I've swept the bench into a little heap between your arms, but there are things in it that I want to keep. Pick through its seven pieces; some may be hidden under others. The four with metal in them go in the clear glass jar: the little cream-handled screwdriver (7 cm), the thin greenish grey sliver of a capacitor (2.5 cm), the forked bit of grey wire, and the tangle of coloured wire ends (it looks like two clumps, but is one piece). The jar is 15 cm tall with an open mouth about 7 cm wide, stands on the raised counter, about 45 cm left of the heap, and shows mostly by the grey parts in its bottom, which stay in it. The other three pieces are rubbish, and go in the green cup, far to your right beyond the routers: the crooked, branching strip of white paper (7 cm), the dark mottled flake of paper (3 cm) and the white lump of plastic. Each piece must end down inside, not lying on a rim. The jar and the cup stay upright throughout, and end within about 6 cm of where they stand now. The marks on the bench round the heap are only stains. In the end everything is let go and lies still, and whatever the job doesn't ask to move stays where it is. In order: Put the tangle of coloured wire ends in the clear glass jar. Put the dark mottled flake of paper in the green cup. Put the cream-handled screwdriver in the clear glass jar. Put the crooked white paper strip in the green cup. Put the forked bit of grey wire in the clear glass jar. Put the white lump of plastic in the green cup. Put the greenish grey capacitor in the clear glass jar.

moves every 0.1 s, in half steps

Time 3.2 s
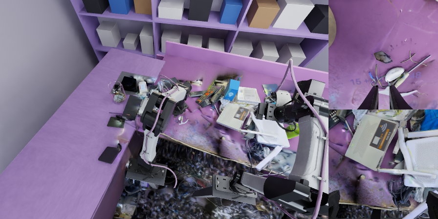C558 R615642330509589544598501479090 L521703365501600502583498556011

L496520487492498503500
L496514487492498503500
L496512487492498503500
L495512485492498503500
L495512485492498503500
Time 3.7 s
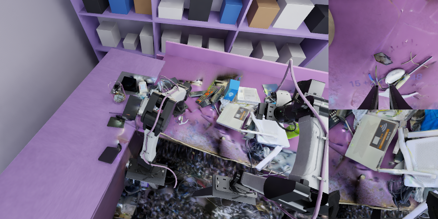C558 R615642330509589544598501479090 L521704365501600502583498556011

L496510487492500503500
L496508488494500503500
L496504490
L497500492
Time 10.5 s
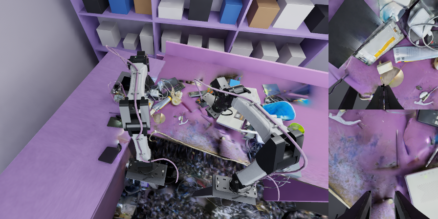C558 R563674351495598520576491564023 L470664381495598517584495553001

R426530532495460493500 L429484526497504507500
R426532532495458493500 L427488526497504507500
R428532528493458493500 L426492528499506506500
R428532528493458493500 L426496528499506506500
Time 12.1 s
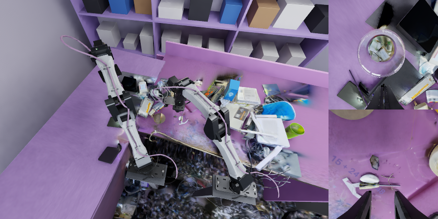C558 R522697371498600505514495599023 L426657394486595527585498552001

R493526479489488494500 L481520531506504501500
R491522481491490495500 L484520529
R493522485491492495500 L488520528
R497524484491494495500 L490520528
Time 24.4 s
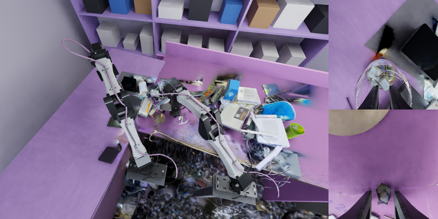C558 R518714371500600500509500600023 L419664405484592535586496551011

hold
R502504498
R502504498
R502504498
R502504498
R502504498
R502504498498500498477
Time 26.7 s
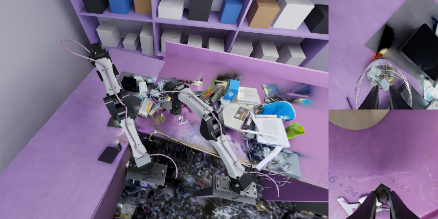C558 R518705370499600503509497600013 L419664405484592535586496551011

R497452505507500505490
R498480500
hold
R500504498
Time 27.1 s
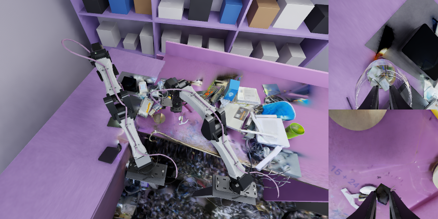C558 R518700371497600505509495599013 L419664405484592535586496551011

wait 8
R520496497500504500490 L519498495498504500500
R539490492500510500490 L541498489496508501500
R559476490504518501490 L564494483492512499500
R570456505513524506490 L581488485494516501500
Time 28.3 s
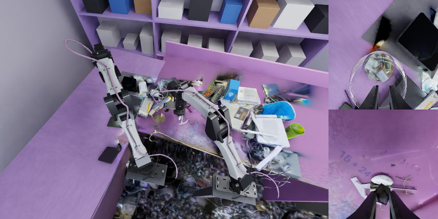C558 R525701365501600500512500599013 L425663402486593533587496549011

R573450512517528507490 L587490484492520501500
R573454514517528505490 L586500478490518502500
R571464511515528504490 L580506479490518502500
R572472505511528502490 L579512477488518502500
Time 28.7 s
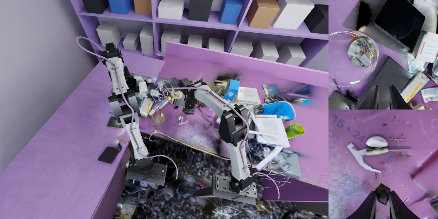C558 R538695364500600505526496597013 L439662398490595530592498539011

R575472502511528502490 L580516479490518502500
R575468502511528502490 L578520479490516502500
R577466502511528502490 L578524479490516502500
R577466502511528502490 L574526482490516502500
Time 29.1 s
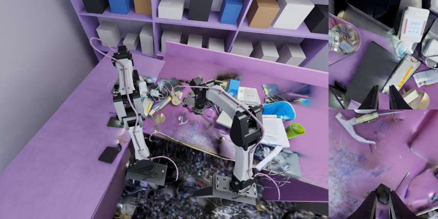C558 R551690362500600507539494592013 L453665394493596526595499530011

R579470497510528500490 L574532482490514502500
R580474495510528500490 L574534480490514502500
R580476495510528500490 L574536480492512501500
R583476497508526501490 L574534480492512501500
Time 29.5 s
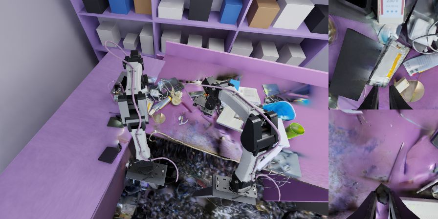C558 R564686359501600508551492586013 L465670390495598521598501520011

R583478499508526501490 L572534482492512501500
R583480497508526499490 L572534482492512501500
R582482493508526499490 L572536480492512501500
R582484491508526499490 L573536478490510502500
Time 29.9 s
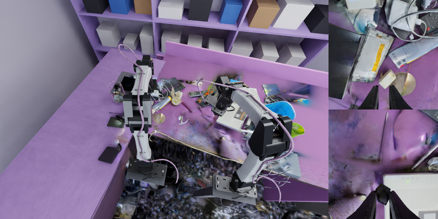C558 R577683356502599510562491578013 L478675387497598518599501511011

R584484492508528499490 L573536478490510502500
R586486492508528499490 L573536478490510502500
R586488494508528499490 L573538476490510502500
R586490492508528499490 L573538474490510502500
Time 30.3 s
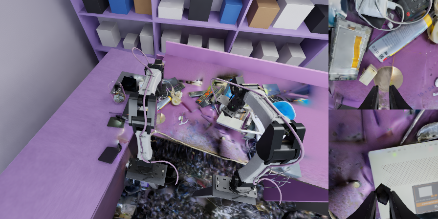C558 R591681354504599512573489567013 L490680383498599514600501502011

R584492492508526499490 L573538476488510502500
R584492492508526499490 L573540474488512502500
R586494492508524497490 L573544474486512502500
R586496492508524497490 L572554472484512503500
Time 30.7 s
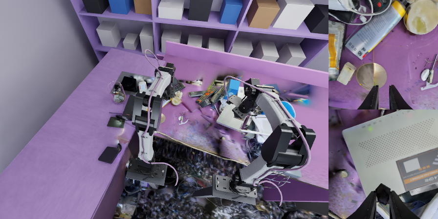C558 R605680351506599513583488555013 L503682380500599513600501493011

R586496492508524497490 L572560470482510503500
R586496492508524497490 L574568470478510504500
R588496494508522497490 L574570468478510504500
R588496492508522497490 L574568468478512504500
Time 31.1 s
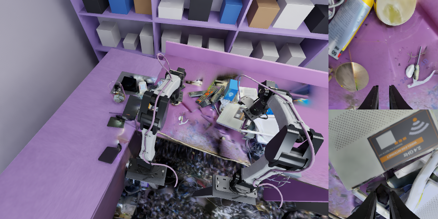C558 R617680348508599513589487544013 L513688377500600509599501486011

R588496492508522497490 L576562469480512503500
R588496494508522497490 L576560471480512503500
R589496498508522497490 L571564476484510503500
R591496499508522497490 L564568480486508502500
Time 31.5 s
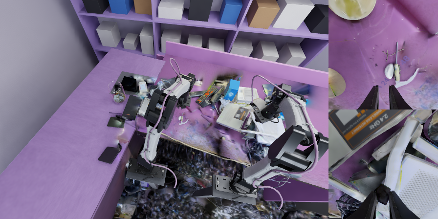C558 R632679343511598513595486529013 L526695372500600503597501476011

R594496505508522499490 L540568485488502502500
R594502505506522499490 L521566491488500504500
R592506503506522499490 L507554491490498504500
R589506502506522501490 L498544488489498506500
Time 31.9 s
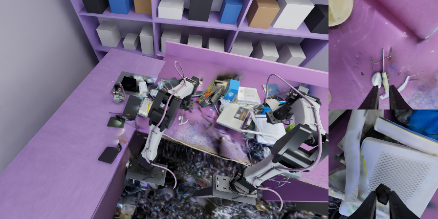C558 R646678340514598514598484515013 L531700372501600503597500474011

R591506501506522501490 L498538486489498506500
R594506503506522501490 L498534486489498506500
R591510499506522501490 L498534486487498506500
R588512496504522501490 L495534485487498506500
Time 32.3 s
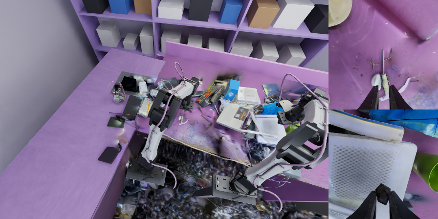C558 R660678338516598514599483502013 L531702372500600502597500475011

R588514494504524501490 L498530486489498506500
R590516495504526501490 L501514492494498503500
R588518494505526503490 L499502494
R582520495505524503490 L499498496
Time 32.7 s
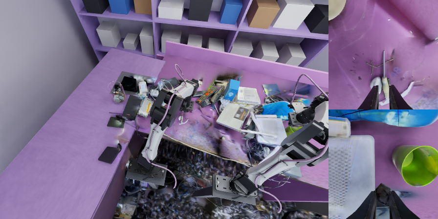C558 R673678336519597514598482491013 L530705371499600499597501476011

R562520496505520503490 L499498496
R550520498503516504490
R543518501503514504490
R545518503505512503490
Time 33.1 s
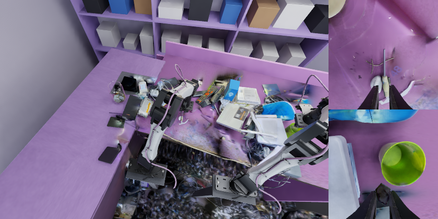C558 R682679335520597513597482481013 L530705371499600498597501476011

R541520501503512504490
R535520500503512504490
R525518504503508504490
R523518504503508504490
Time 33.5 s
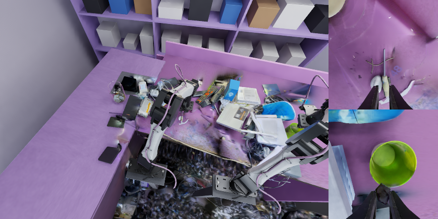C558 R685680334520597513596483477013 L530705371499600498597501476011

R525518504503508504490
R529518503503508504490
R531520501503508504490
R525520502503506504490
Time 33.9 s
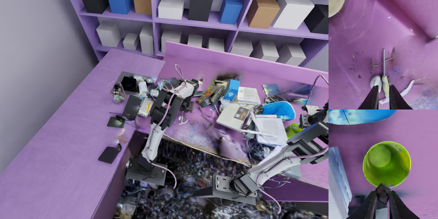C558 R688680333521597513595483475013 L530705371499600498597501476011

R517518503503506504490
R513518506
R511516508
R511516508
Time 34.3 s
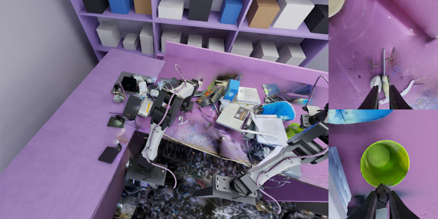C558 R688680333520597513595483474013 L530705371499600498597501476011

R511516508
R509516507
R507510503
R506502501
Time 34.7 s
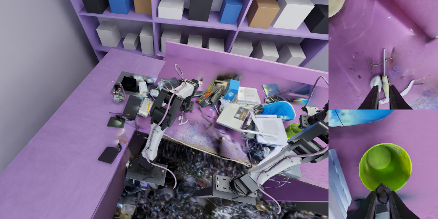C558 R689683334519597513595486473013 L530705371499600498597501476011

R506496501
R504496501
R503498504
hold
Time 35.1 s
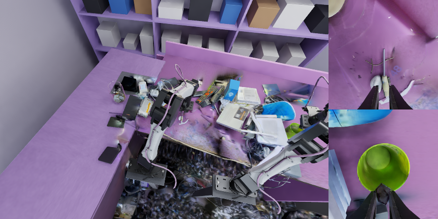C558 R689682334519597513595485472013 L530705371499600498597501476011

hold
hold
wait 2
R505512505 L500512500
R510524509 L500524500
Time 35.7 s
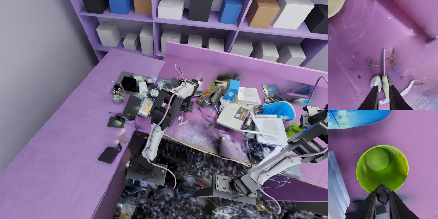C558 R690683334520597514595485472013 L530705371499600498597501476011

R514538514 L500538500
R517546516 L500548498
R514538514 L502548500
R512528512 L502546500
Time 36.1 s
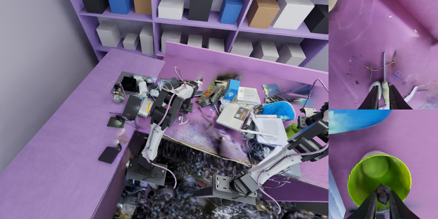C558 R692689336519597513595485472013 L530708370499600499597501476011

R508514509 L502538502
R505508507 L500534500
R501506504 L498530498
R500504502 L497528496
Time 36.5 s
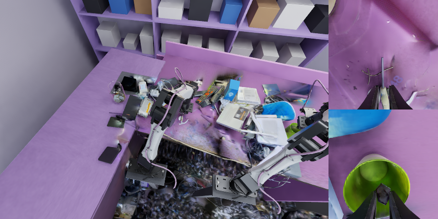C558 R693690336520597514595485472013 L531710371500600501597500476011

R500504502 L495528495494500503500
R498506502 L495524495
R501516504 L497520496
R503526504 L500514500
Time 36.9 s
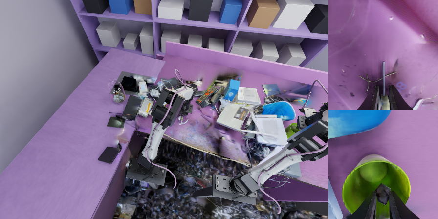C558 R693690336520597514595485472013 L530713370499600498597501476011

R505534503 L500510500
R502542502 L500506500
R500546500 L500504500500500500490
R498544498 L500504500500500500490
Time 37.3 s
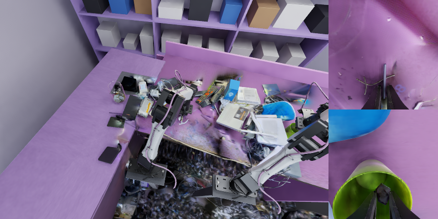C558 R695695337520597514595484472013 L531714370499600498597500476006

R498532498 L498502500500500500495
R495522497 L498502498500500500495
R493514495496500501514 L498482498500500500495
R491512493496500503510 L498464498
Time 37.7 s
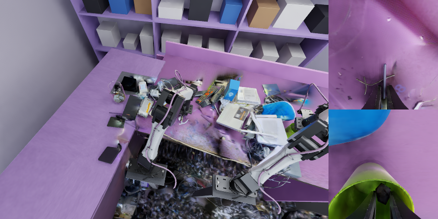C558 R696697338521597515595484472018 L531714370499600498597500476006

R491510493496500503508 L498440498
R491510493 L498418500
R493490495 L503410506
R497472496 L506408509506500497495
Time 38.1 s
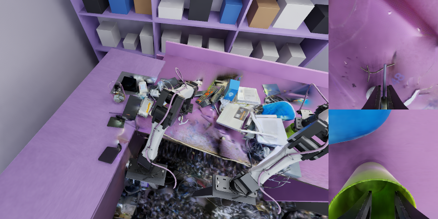C558 R695697338520597514595484472023 L530709370498600496597501476006

R495458497 L503426506506500497495
R495452495 L501442504
R489462492 L500452502
R484470488495500505500 L503454506506500497495
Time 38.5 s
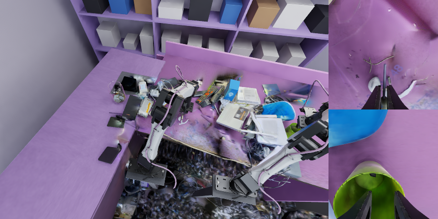C558 R696691338521597514595484472023 L530706369497600494597501476006

R486470490 L503454508507500495495
R490474491 L504460510507500495495
R490476491 L503472508506500497495
R490474491 L503490504
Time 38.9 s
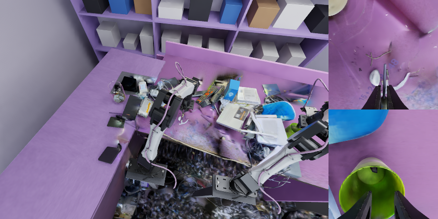C558 R695689337519597514595485472023 L531700370500600498597500476006

R493470493
R493468493 L498508498
R495474493 L498506498
R493480493 L500506498
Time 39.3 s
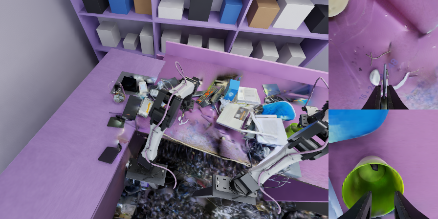C558 R694688337519597513595485472023 L531700370500600498597500476006

R495480495 L500506500
R497480494 L500506500
R497480496 L498506500
R497480496 L498506500
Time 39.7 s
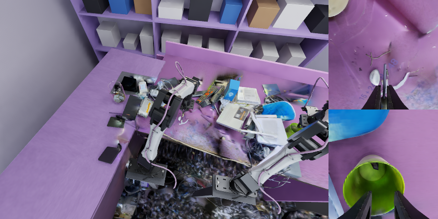C558 R694687337519597513595486472023 L531700370500600498597500476006

R497482496 L498506500
R497484496 L500506500
R500486498 L500506500
R500486498 L500506500
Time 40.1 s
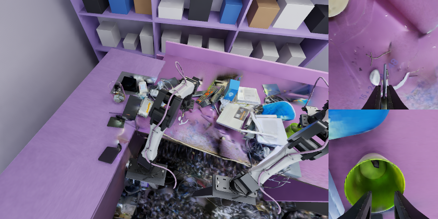C558 R694687336518598512595486472023 L531700370499600498597500476006

R502486500 L498506500
R500488500 L500506500
R500488502 L500506500
R500492502
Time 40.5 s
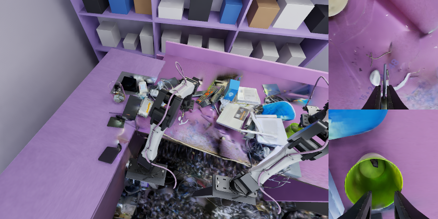C558 R694685336519597513595485472023 L531701370499600498597500476006

hold
hold
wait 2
R480498503500502500493 L483488505506500499495
R459494507500504502493 L465478510510498498495
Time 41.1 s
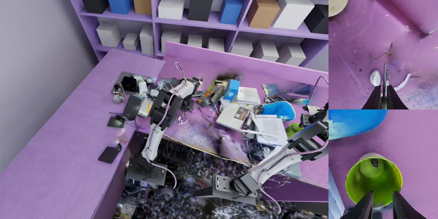C558 R693685336519597512595485472018 L530701370498600498597501476006

R433488509498508502500 L443464513516498497495
R421482515500510502500 L428442520522498496495
R417484515500512502500 L426426528527498494495
R419488511501516504500 L428426530528500496495
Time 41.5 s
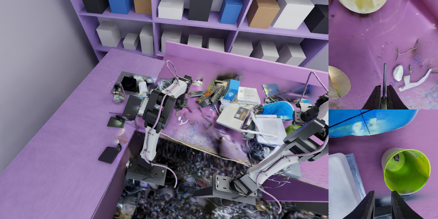C558 R679681339518598512594486470017 L519696372499600504598502479006

R420496509499518504500 L427434526526500496495
R420500509499518504500 L427440524524502498495
R418504507499518504500 L425440522526502498495
R418504507499518504500 L427438522526502498495
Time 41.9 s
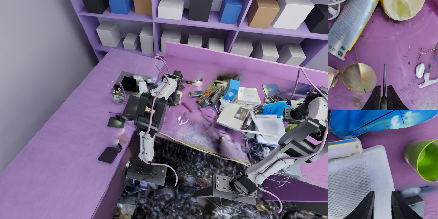C558 R667679340517598511593488465017 L509690375499599512598503480006

R418506507499518504500 L427436522528502497495
R420506509499520504500 L427438524528502497495
R418512507497520507500 L427438524526502498495
R418514505497520507500 L429438524526502498495
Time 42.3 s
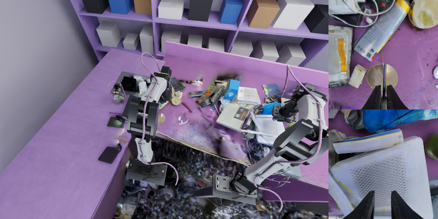C558 R653677343516598511591489460017 L497682378500598522598504483006

R415516502495520507500 L431438523526504498495
R415516500495520507500 L433436521528504497495
R415514500495520505500 L433436521528504497495
R415516498493520505500 L433436523530504495495
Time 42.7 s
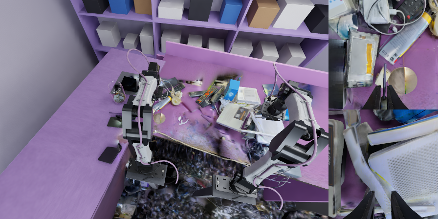C558 R637677346514598510588492454017 L483675381498595532599507486006

R415516498493520505500 L435436523530504495495
R414516496493520507500 L437434524530504495495
R416518493493522505500 L437430526530506495495
R416516493493522505500 L438426530532506497495
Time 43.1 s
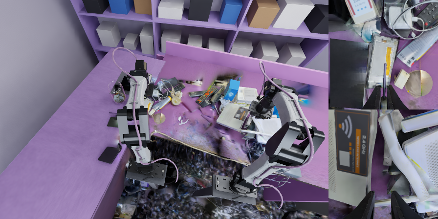C558 R623678348513599509586494449017 L470670383498593538599506488006

R416516495491522506500 L435422535536506496495
R416516495491522506500 L433422537538506498495
R418518493491522506500 L431424538540506498495
R418520493491522506500 L431424538540506500495
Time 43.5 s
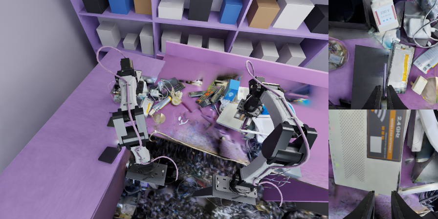C558 R609678350511599508582496444017 L458666386499589546599506491006

R418522493490522504500 L429428540542508499495
R418526495490522504500 L428430542542508499495
R418530495490522504500 L426438544543508501495
R420532497489522506500 L426444546543506501495
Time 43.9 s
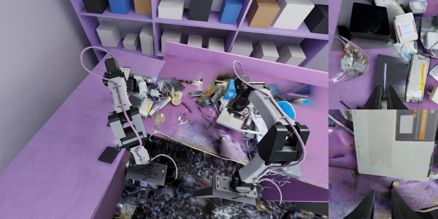C558 R594678351509599509579498438017 L444661388499582557600506494006

R421538499489520506500 L425456549541508501495
R419542501487520504500 L423464549540508500495
R418542505488520504500 L423466547539508502495
R416540510488520504500 L426462546541508503495
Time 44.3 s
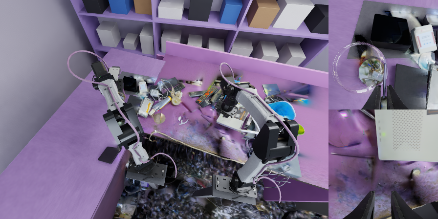C558 R580681352507600506575499434017 L431662392499576565600505496006

R418542507490520504500 L442458544537508504495
R420544509490520504500 L454454540535508504495
R420548505488520504500 L473456535529508505495
R419548511490520504500 L486456529523508506495
